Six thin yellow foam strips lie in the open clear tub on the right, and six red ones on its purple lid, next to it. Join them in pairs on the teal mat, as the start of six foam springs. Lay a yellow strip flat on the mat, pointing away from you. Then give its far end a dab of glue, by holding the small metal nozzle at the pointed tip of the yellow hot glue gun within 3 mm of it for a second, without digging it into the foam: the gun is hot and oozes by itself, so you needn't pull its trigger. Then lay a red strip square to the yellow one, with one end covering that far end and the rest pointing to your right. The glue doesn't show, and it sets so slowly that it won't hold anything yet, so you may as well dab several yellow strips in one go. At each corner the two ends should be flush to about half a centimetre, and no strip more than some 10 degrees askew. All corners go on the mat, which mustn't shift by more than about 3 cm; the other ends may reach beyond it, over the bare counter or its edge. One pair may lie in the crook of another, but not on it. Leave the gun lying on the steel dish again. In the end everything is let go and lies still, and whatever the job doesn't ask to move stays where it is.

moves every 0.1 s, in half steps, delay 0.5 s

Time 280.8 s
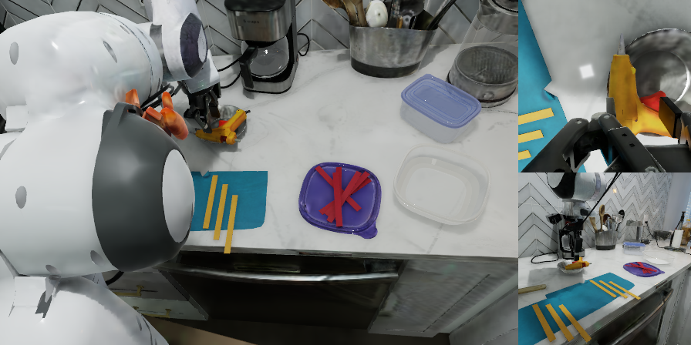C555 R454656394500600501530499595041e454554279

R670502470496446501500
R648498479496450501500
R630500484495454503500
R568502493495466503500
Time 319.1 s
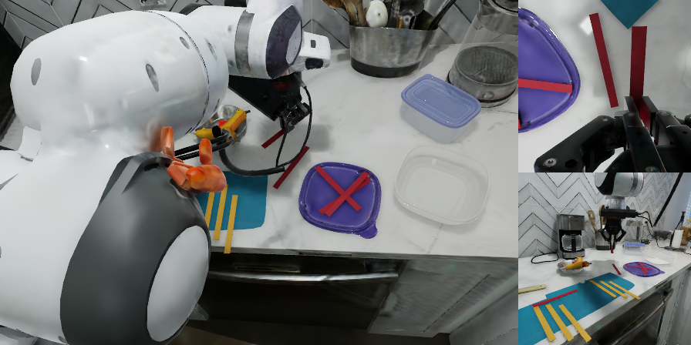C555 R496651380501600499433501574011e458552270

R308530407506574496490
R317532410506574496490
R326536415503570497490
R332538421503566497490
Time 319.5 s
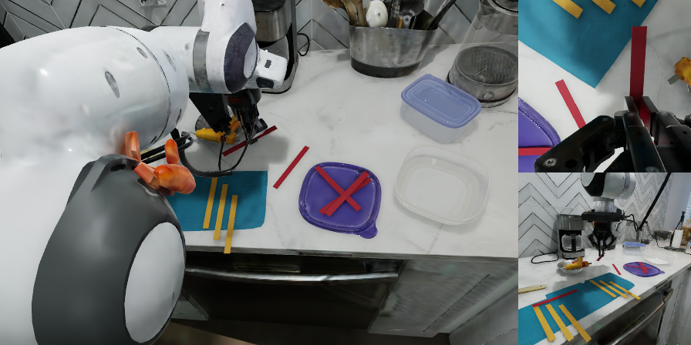C555 R471656376498600497451502587011e454551266

R366542435503550497490
R397546447503534497490
R462544468503520497490
R511542487503512499490
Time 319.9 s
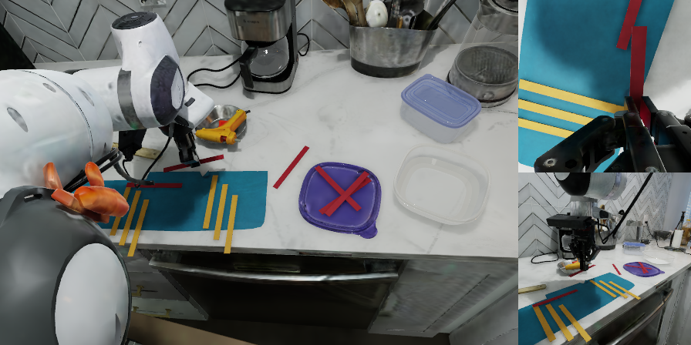C555 R440660366499600498482502598011e447550256

R530544497502508501490
R534546501502508501490
R524536497
R515526494
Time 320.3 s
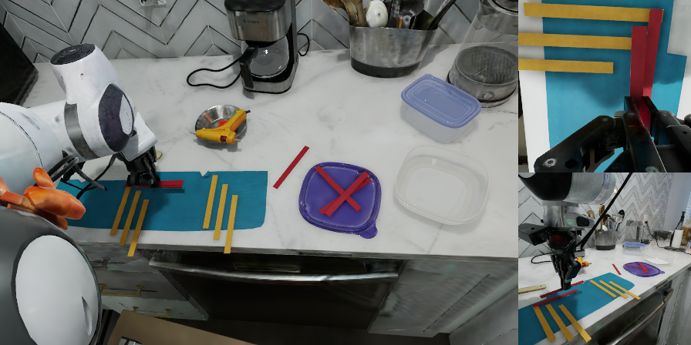C555 R418666358500600498503502600011e444550253

R509514492
R509508492
R509508492
R509508492
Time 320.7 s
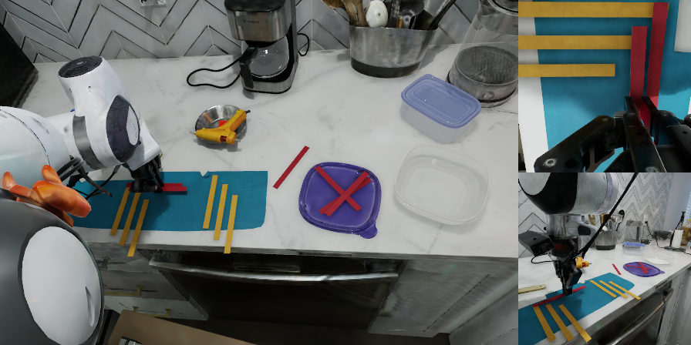C555 R420671358499600499507501600011e444550255

R509506492
R506504494
R506500496
R505496497
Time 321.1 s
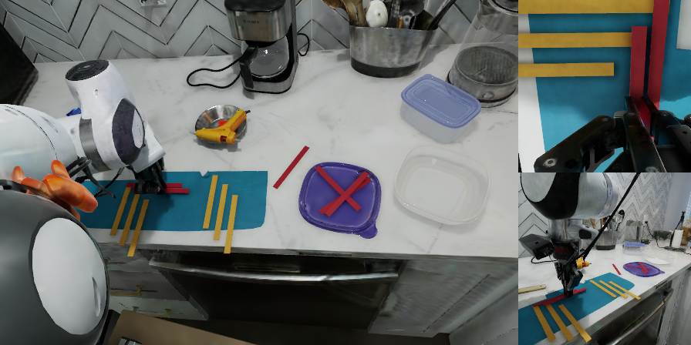C555 R421672358499600499507501600011e444550256

R503496499
R503496499
hold
hold
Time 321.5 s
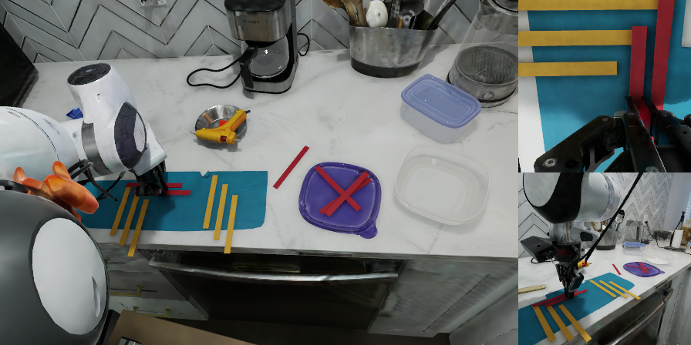C555 R421674357499600499507501600011e444550256

hold
hold
hold
R498500499500500500514
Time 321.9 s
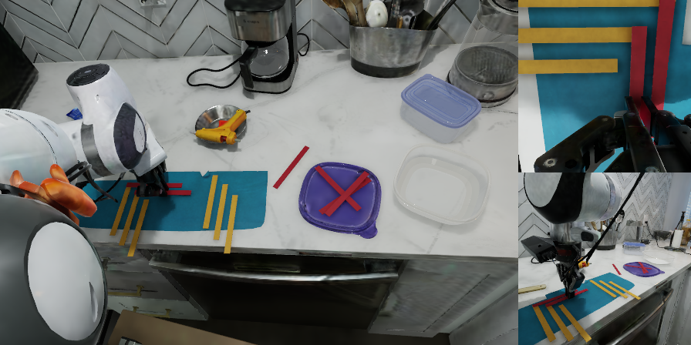C555 R422673357500600500507500600011e444550255

R498500499500500500511
R498500499500500500511
hold
R528452503500498500500
R559406507500496500500
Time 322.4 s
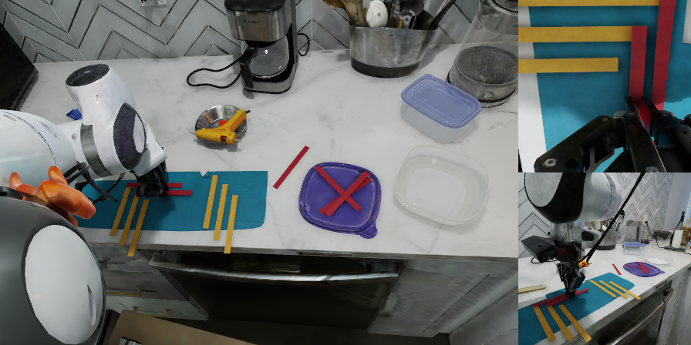C555 R422673357500600500507500600011e444550255

R632400514498484499500
R689410520498470499500
R716440521497454501500
R717468519495442503500
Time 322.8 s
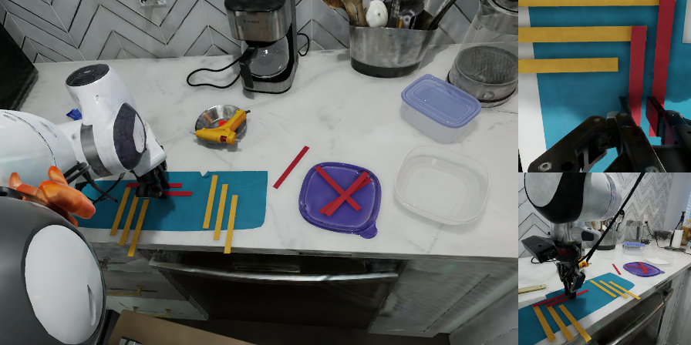C555 R422673357500600500508500600022e444550254

R700478520493436502500
R687478522493434502500
R678476527492432504500
R679474532492432504500
